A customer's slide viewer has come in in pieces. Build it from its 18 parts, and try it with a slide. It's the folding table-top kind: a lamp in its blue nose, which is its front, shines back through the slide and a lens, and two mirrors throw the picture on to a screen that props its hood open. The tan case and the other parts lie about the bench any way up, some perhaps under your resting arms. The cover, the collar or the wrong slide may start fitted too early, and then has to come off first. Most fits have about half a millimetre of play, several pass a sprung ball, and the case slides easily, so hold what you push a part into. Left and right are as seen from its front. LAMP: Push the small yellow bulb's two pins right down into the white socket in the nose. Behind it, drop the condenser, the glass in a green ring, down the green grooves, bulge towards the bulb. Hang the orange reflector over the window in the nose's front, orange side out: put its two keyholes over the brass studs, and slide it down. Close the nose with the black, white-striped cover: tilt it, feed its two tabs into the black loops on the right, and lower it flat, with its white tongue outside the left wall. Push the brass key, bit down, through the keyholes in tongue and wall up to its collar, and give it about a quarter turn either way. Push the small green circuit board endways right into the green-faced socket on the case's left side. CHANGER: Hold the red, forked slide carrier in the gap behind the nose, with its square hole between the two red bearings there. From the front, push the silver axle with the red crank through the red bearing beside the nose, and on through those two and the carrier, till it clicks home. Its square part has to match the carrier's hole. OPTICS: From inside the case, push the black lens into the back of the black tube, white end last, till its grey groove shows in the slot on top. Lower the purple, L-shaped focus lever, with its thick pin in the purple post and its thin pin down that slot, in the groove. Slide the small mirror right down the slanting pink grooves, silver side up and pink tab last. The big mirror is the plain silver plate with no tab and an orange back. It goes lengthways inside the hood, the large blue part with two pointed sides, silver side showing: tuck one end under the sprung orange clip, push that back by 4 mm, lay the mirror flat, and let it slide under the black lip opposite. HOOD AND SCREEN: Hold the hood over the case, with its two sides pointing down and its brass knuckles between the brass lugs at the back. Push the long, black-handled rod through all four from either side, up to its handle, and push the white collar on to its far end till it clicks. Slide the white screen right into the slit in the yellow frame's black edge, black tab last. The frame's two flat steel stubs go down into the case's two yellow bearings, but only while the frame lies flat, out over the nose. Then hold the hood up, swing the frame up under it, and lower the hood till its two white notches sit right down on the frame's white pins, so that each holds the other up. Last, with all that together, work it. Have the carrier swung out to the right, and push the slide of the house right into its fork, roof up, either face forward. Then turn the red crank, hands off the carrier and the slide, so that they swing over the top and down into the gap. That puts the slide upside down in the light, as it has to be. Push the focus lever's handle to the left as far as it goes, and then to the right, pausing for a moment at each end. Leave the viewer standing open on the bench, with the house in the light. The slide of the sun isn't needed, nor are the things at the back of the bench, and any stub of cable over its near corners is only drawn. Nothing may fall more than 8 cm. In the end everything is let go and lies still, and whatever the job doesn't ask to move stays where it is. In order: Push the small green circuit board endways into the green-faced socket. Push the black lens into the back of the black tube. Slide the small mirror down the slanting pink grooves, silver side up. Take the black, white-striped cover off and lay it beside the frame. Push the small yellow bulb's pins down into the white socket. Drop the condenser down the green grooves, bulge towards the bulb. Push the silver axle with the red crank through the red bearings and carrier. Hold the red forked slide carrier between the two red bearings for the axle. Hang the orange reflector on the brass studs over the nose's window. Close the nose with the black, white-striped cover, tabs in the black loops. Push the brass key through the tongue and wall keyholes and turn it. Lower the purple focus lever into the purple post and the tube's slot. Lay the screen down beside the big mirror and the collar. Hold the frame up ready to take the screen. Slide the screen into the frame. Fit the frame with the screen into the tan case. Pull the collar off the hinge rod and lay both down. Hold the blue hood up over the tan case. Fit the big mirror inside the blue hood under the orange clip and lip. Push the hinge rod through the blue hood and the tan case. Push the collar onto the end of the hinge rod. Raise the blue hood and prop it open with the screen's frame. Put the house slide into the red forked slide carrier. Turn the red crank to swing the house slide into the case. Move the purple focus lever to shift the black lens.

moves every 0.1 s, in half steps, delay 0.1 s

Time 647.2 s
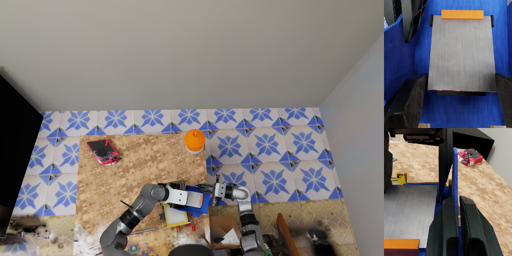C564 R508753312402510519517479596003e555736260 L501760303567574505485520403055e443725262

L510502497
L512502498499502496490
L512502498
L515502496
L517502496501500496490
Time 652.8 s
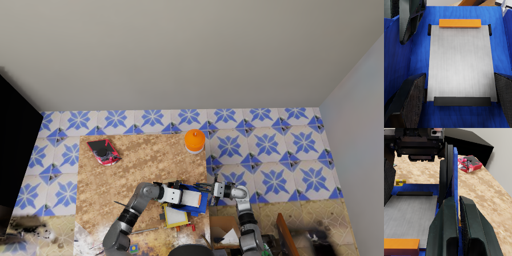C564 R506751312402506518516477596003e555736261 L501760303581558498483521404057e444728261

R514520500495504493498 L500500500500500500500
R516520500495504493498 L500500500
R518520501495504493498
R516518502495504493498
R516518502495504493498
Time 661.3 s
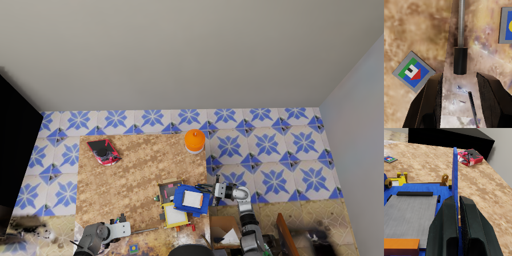C564 R508753312402510519516479596003e555736260 L436778270525597504521498402027e424705230

hold
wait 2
L498506498
L498510498500500498500
L500512498
L502512498499500496500
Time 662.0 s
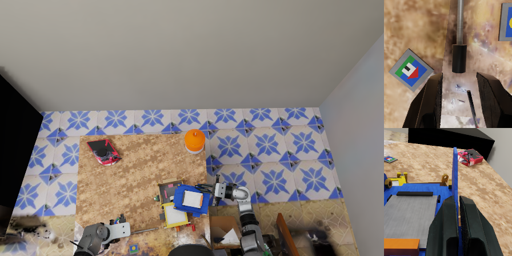C564 R508753312402510519516479596003e555736260 L435779270524597504521498402027e424706230

L502512498
L502512498
L502514498
L502512498
L504512499
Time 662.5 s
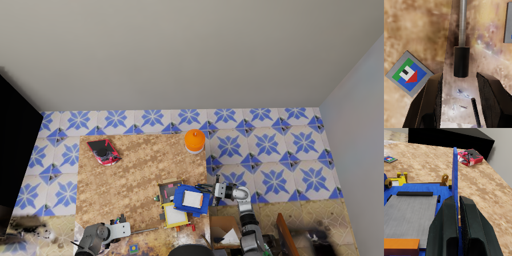C564 R508753312402510519516479596003e555736260 L436781270526597504522498402027e424709230

L504512499
L504514499
L502512498
L502512498
L504512501
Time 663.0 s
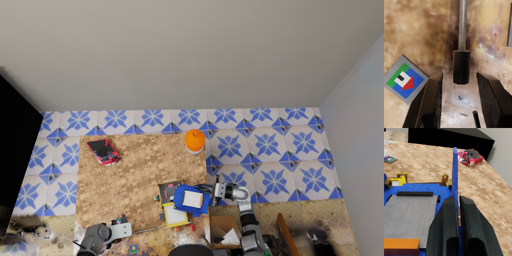C564 R508753312402510519516479596003e555736260 L436784270526597504521498402027e424711230

L504514499
L504512499
L502508498
hold
L502500500500498498473
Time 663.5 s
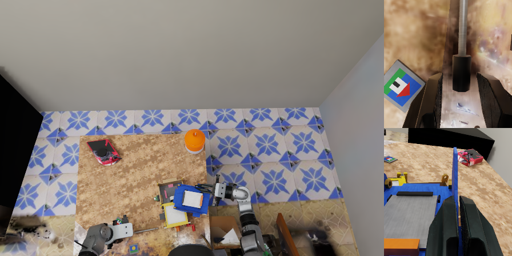C564 R508753312402510519516479596003e555736260 L437786270526597503521498402027e425713230

L502500498500500498473
L502500498500500498486
L502500498500500498487
L502500498500500498487
L502500498498500500487
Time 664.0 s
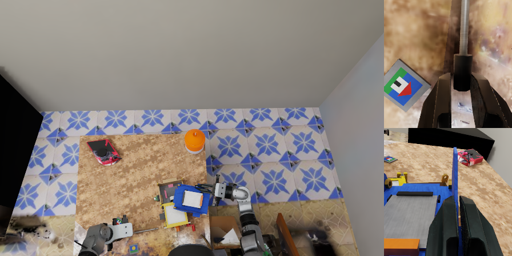C564 R508753312402510519516479596003e555736260 L437786270526597504521498402013e425713230

hold
hold
L504500499
L504500499
L504500499
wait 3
R494484497507494491498 L500484502
R486466496515490482498 L497468506500498498490
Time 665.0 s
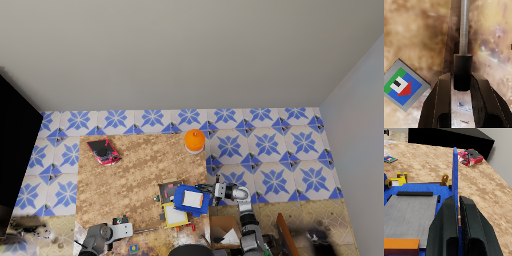C564 R508753312402510519516479596003e556735261 L437786270525597503521497402013e425713231

R473444490527480466498 L488462541505494495490
R462430486535472457498 L485464577511488492490
R456428485542468448498 L478472610516488490490
R453432487546468446498 L468476619515492494490
R457448488545468444498 L465482616516498502490
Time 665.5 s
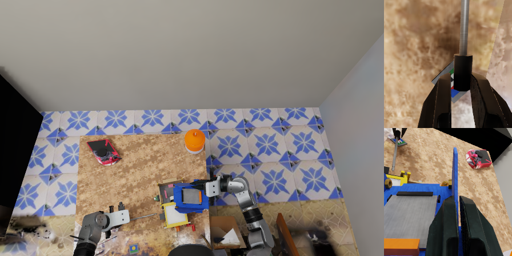C564 R502740311406534507490455589003e561729265 L435778285531594511525504403013e426715237

R461458490545470442498 L459486603515500510490
R463470493545470442498 L462490581514502514490
R466478495545470442498 L468492568514504514490
R466488497545472444498 L473496547512504514490
R466496497547472444498 L480496538510502512490
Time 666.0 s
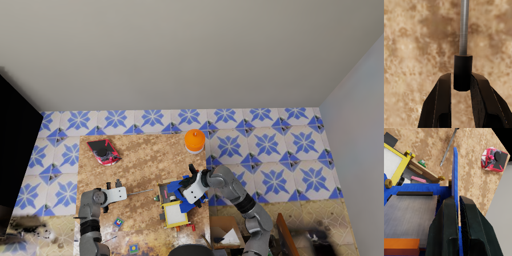C564 R493730308428569503447442562003e556716276 L430774307526594523523518404013e432719253

R468506499547472444498 L487498518505502509490
R467512503547470444498e450434525 L494496511
R469522506547470444498e444436520 L499496506
R471534508547472442498 L501494506
R469546508547472444498 L503494507
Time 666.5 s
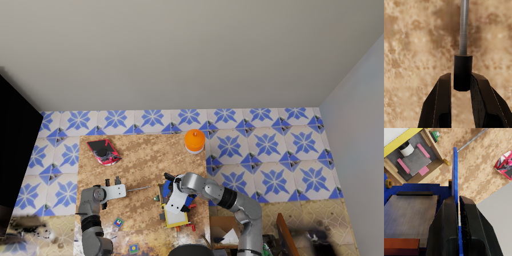C564 R485732306459590516413456524003e545703282 L427775310522594525521520405013e434719256

R470546512551472445498 L503494508
R471552516553474445498 L501494506
R471556518552474447498e413482485 L501494506
R476556523547478454498e422488481 L501494506
R484554526540484459498 L501494506
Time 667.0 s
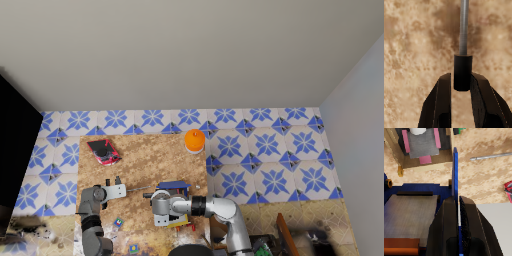C564 R476744304488591541401493488003e528700281 L428775310522594525521521404013e434719256

R491542523528490472498 L501494506
R493526523523494481498 L501494506
R500506526517500492498 L501494506
R497496520512502498498 L501494506
R501490518508504501498 L501494506
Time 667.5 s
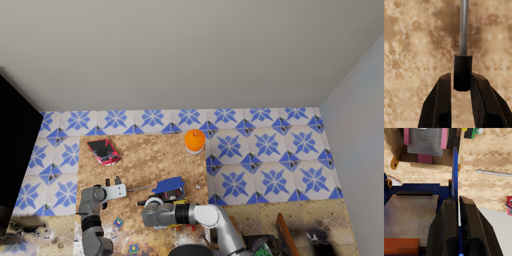C564 R473753305499585553403512479003e518701277 L428775310522594525521521404013e434719256

R500490516506504501498 L501494506
R500490514506504501498 L499496504
R500490514506504501498 L499496504
R500490514506504501498 L499496504
R500490514506504501498 L499496504
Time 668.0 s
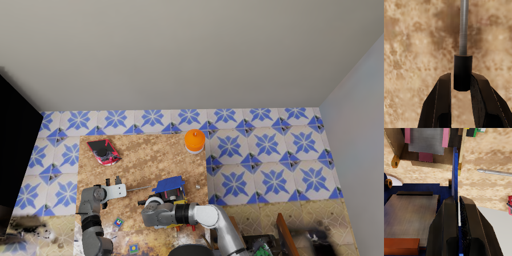C564 R473753305499584554403513479003e518701277 L428774310522594525521521404013e434719257

R498490512506504501498 L499496504
R498490514506504503498 L499496504
R498490514506504503498 L499496504
R500490514506504503498
R500490514506504501498
R500490514506504501498
R500490514506504501498
R500490514506504501498
R500490514506504501498
R500490514506504501498
R500490514506504503498
R500490514506502503498
R499492510
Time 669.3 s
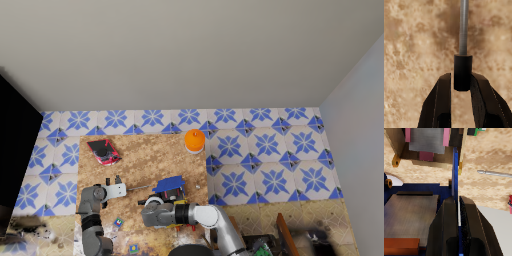C564 R474753305500584555403513480003e518701277 L428774311522594526521521405013e434718257

R499492510
R497494508
R499494508
R499494508
R499494508
R499494508
R499494508
R499494508
R499494508
R499494508
R499494508
R499494506
R499496504
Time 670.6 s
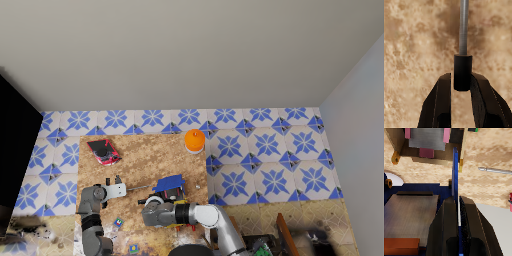C564 R473752306499583556403513480003e518701277 L428774311522594526521521405013e434718257

R499496504
R499498504
hold
hold
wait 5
R500504498
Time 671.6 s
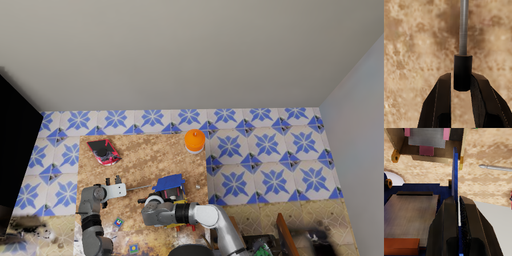C564 R473752307499583556403512481003e518701277 L428774311522594526521521405013e434718257

R501510496502498500498
R501514494
R501518494
R501518496
R500516498
R502512500
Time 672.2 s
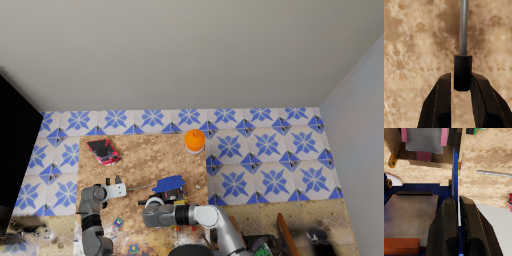C564 R473755306498582557403512480003e518703277 L428774311522594526521521405013e434718257

R504506503
R502504500
hold
R502504500
R502502500
hold
R502502500
R502504498
R502504498
R502502498
R502502498
R502504498
R502504500
R502502500
R502502498
R502502498
R502502498
R504502501
R504502501
R502502500
R504502501
R502504498
R502502498
hold
R502502498
R502502498
R502502498
hold
hold
R502502500
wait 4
R502508500
R502514500
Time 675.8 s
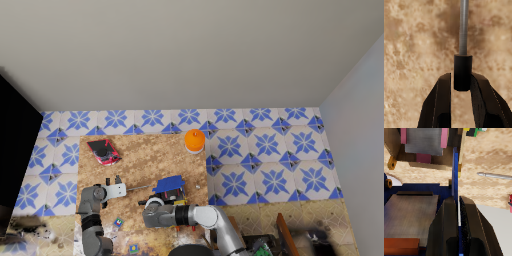C564 R473755306499582557403512480003e518703277 L428774311522594526521521405013e434718257

R500516500
R500514502
R500512502
R500512502
R494510501
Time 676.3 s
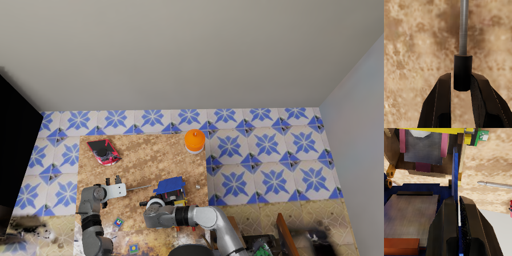C564 R474759306499583556403512480003e518705277 L428774311522594526521521405013e434718257

R490506501
R494504501501500508498
R500504502498500516498
R506504501497500520498
R506504499497500520498
